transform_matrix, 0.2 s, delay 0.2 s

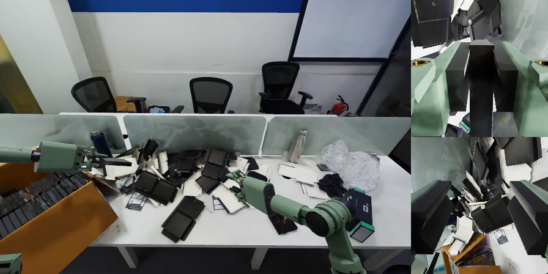R 558 -101 283, 75 45 -49, -42 -25 -87, 42. L 629 417 331, 56 -58 -59, 63 -16 76, 14. Base. Camera 99 -1 821, 82 0 -58, 1 -100 0
right matrix: 0.514 -0.420 0.748 0.558 -0.858 -0.246 0.452 -0.101 -0.006 -0.874 -0.487 0.283; gripper: 0.042
left matrix: 0.537 0.628 0.563 0.629 0.798 -0.160 -0.581 0.417 -0.275 0.761 -0.587 0.331; gripper: 0.014
base: 0.000 0.000 0.000

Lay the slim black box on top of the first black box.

right matrix: 0.554 -0.393 0.734 0.572 -0.833 -0.259 0.489 -0.050 -0.002 -0.882 -0.471 0.318; gripper: 0.044
left matrix: 0.566 0.541 0.623 0.636 0.749 -0.022 -0.662 0.305 -0.344 0.841 -0.417 0.309; gripper: 0.010
